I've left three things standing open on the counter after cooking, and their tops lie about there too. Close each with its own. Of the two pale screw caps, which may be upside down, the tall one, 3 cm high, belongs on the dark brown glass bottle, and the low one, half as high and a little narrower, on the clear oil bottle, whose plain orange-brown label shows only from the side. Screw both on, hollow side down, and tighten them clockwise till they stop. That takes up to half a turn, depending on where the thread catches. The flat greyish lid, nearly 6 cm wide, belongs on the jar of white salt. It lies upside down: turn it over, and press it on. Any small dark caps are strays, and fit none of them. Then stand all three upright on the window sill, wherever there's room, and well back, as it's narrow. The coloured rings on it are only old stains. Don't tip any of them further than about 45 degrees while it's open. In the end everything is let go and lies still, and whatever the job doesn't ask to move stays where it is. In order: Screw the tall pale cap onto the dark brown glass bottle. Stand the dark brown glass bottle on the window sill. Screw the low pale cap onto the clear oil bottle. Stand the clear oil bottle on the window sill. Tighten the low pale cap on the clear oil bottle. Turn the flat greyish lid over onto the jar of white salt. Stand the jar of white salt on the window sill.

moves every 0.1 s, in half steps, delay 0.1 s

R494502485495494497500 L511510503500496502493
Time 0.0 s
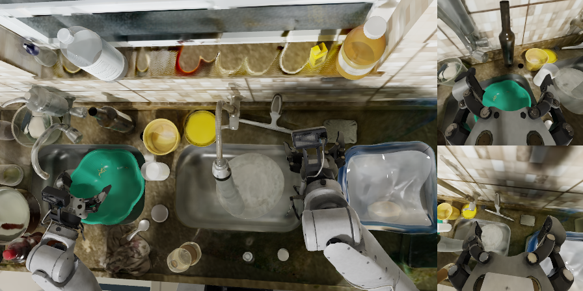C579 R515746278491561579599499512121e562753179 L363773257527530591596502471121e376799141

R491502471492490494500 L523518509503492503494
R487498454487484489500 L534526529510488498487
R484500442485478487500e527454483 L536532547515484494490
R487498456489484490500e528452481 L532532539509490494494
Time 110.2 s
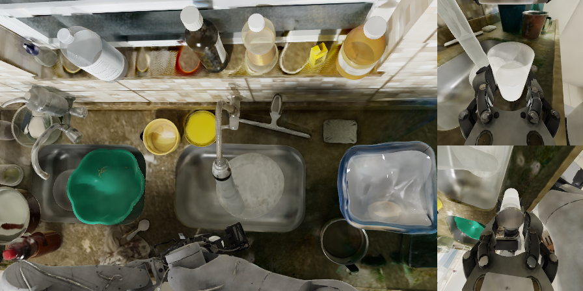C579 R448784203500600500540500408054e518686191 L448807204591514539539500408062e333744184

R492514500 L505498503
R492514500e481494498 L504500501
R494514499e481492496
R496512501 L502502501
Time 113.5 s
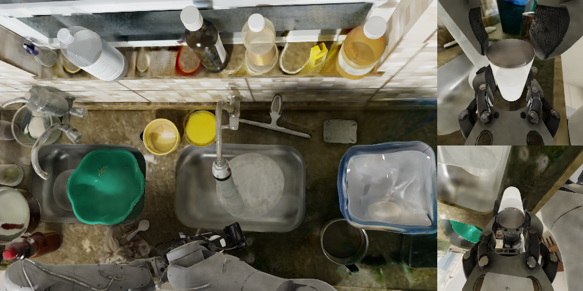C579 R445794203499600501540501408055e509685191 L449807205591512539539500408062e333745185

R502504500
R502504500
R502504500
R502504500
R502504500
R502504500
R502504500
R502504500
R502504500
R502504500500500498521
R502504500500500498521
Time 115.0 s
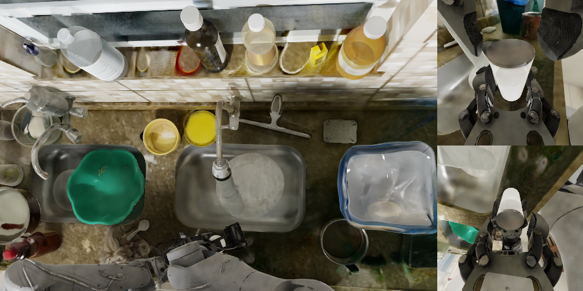C579 R446795202500600500540500408075e509685190 L449807205591512539539500408062e333745185

hold
R500478502
R502456501
R517440504
R532436503
R537440501
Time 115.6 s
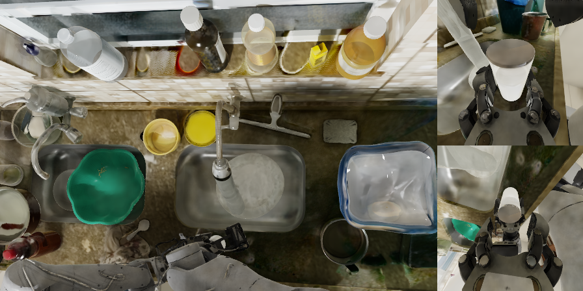C579 R448787202501600500540500408075e513681187 L449807205591512539539500408062e333744185

R545456499e546474462 L500480500
R553472497e551480463 L500460500
R545484499 L493442522501494496490
R529490499 L488432542503490495490
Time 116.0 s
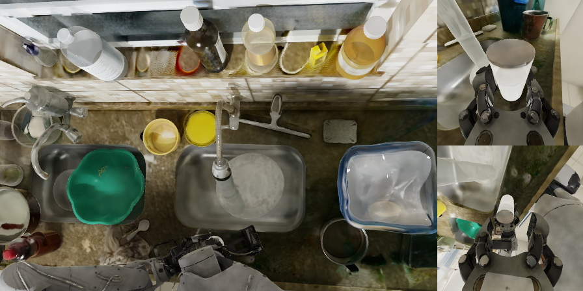C579 R457779202500600500540500408075e522677181 L448804205591515540540499408062e331742183

R522492499 L484432551505488497490
R518494500 L484432553505488495490
R515494501 L481438556505486495490e477482466
R512496499 L480440561505486497490e479486466
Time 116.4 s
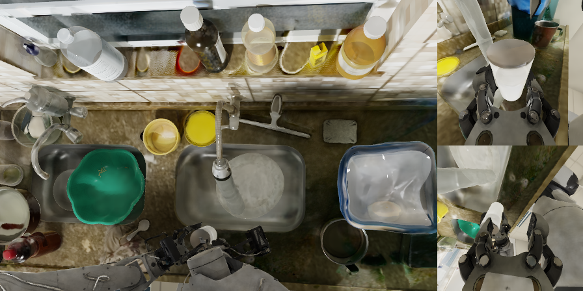C579 R461778202500600500539501408075e527677178 L444795215586515548549500413062e327736178

R510498500 L489454540505490495490
R506498499 L491450539505492495490
L489444548503490497490
L486434559507486496490
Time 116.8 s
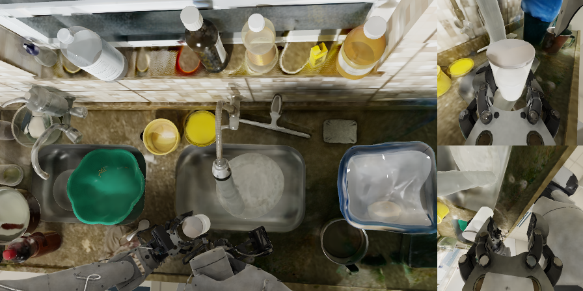C579 R463777202500600501539501408075e528677178 L440788224582515555556499417062e324734174

L493448539507492496490
L493450539505492497490
L491442547503490497490
L491430556507488496490
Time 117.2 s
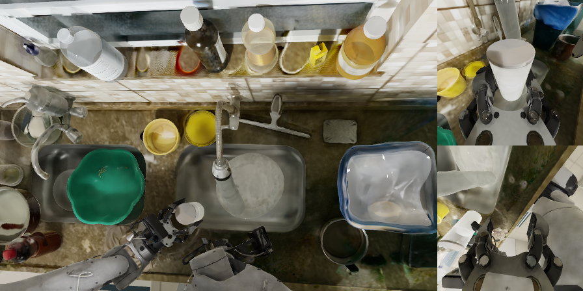C579 R463777202500600501539501408075e528677178 L436781234577516562563499422062e323731172

L497444538507492496490
L501446537505492497490
L497440546504490499490e500498500
L499426554508490498490e500496502
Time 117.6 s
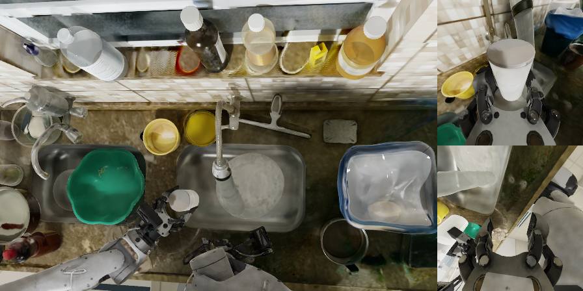C579 R463777202500600501540501408075e528676178 L434773243572516568569500428062e323729172

L499444537507492496490
L500446535505494497490
L502438543504492499490
L501422555508490498490
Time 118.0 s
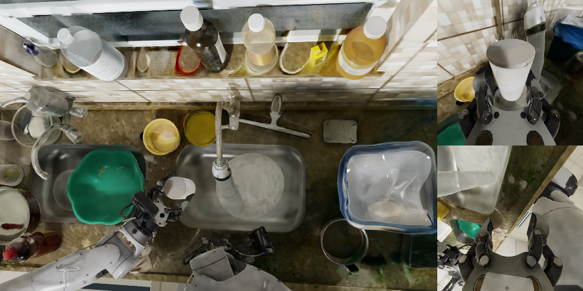C579 R463777202500600501540501408075e528676178 L433765251567516573574499433062e323728173

L505440536508494498490
L502440534508494498490
L502436543506492499490
L503422553508490498490
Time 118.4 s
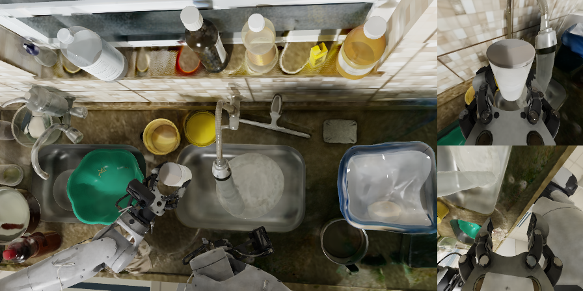C579 R463777202500600501540501408075e528676178 L432756260561516577578500438062e325726176

L506438534505494497490
L506438534507494496490e510498516
L502434543506492499490e513498521
Re492494494 L502424551506490499490
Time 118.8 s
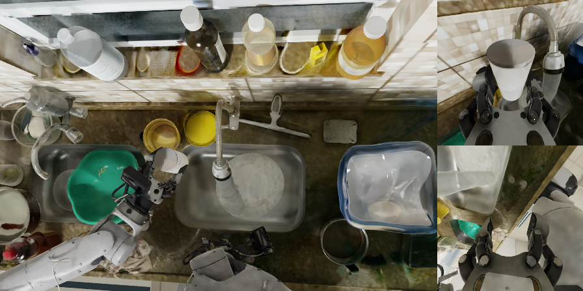C579 R463777202500600501540501408075e528676177 L432747268556516581582500443062e328724180

Re492494494 L504440534506494499490
L506436532508494498490
L504434540505492497490
L504420549507490496490
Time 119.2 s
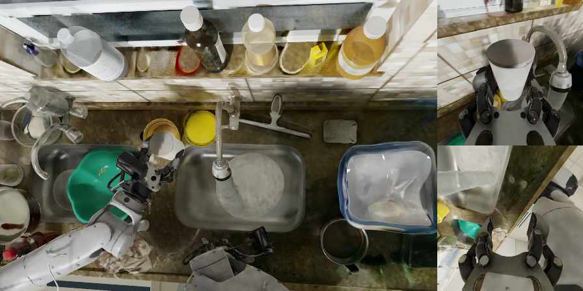C579 R463777202500600501540501408075e528676177 L432739277551517584586500448062e331722184

L504436534508494498490
L506436532508494498490
L506432540506492499490
L505418546508490498490
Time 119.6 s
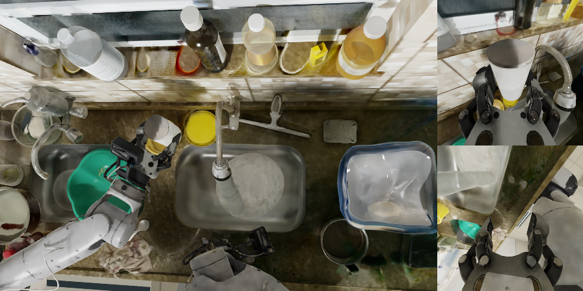C579 R463777202500600501540501408075e527676177 L432730285545517588589500454062e335718189

L504434532508494498490e519494518
L505436530507494496490e521496520
L504432540505492497490
L505422546506490499490
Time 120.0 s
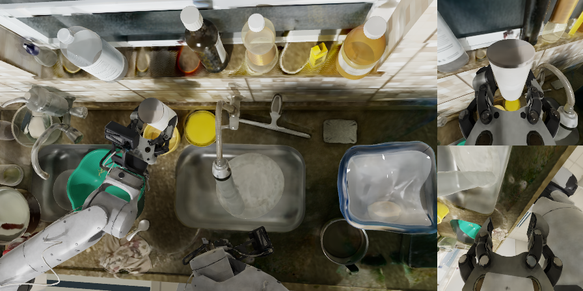C579 R463777202500600501540501408075e527676177 L432720293540516590592500460062e340716193

L505432530508494498490
L506438532507494496490
L505438544505492497490
L507426552506492499490
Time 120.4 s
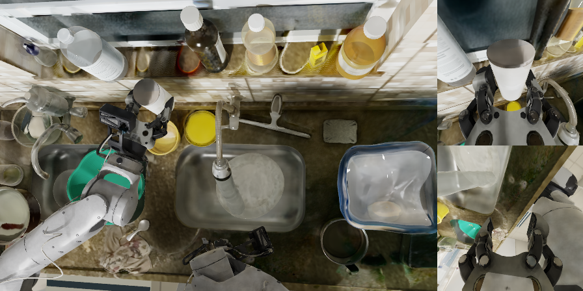C579 R463777202500600501540501408075e527676177 L432712301534516593594500466062e346712197

L506440532506496499490
L508458539506496499490
L512474557506496499490
L511476563506496499490e550510529
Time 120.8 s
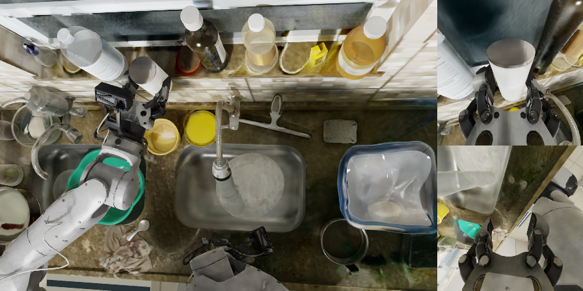C579 R463777202500600501540501408075e527676177 L432705311530515594595500470062e353709201

L507480535e529512518
L506494525
L511502526
L509508529
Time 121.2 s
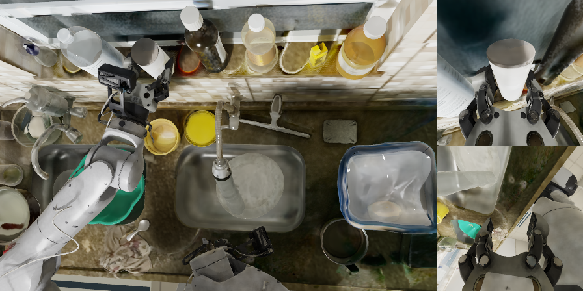C579 R463777202500600501540501408075e527676177 L434705319529515595596500471062e360711205

L506502523
L504498517
L504496509
L505498503
